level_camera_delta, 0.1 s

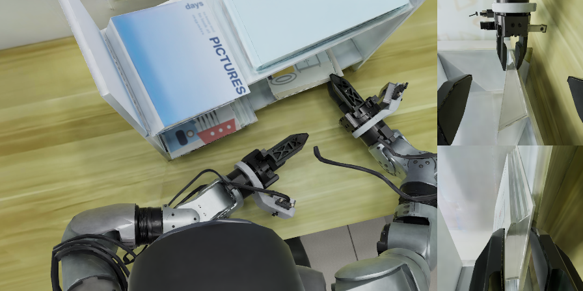R 206 640 238, -59 2 81, 1 100 -2, 19. L 129 623 117, 80 18 57, -14 98 -11, 82. Camera 712, 0 98 18, 100 0 0

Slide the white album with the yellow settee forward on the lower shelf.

R507498486501502500481 L500500500500500500500
